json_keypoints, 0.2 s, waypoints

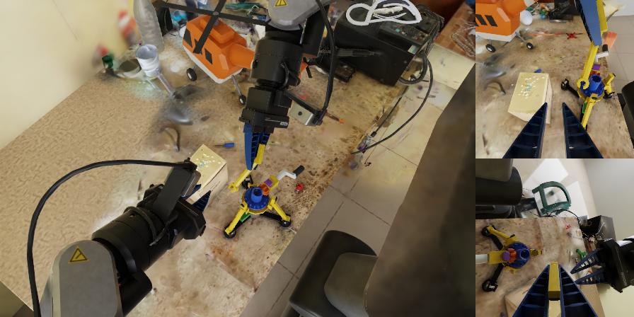R 285 -22 225, -26 72 -64, 25 69 68, 10. L 343 72 184, 2 -83 -55, -100 -1 -3, 20. Camera 156 215 733, 27 -40 -88, -82 -57 0
{"right": {"points": [316.2, -109.0, 301.4, 281.0, -32.5, 214.6, 288.4, -11.6, 235.2]}, "left": {"points": [339.7, 172.3, 250.8, 322.4, 72.3, 183.6, 362.8, 72.6, 184.8]}}

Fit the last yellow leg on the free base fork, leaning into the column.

{"right": {"points": [316.4, -109.1, 301.8, 282.4, -29.2, 218.4, 287.4, -15.4, 232.0]}, "left": {"points": [339.3, 211.3, 204.5, 346.3, 105.6, 144.5, 385.9, 116.1, 144.5]}}
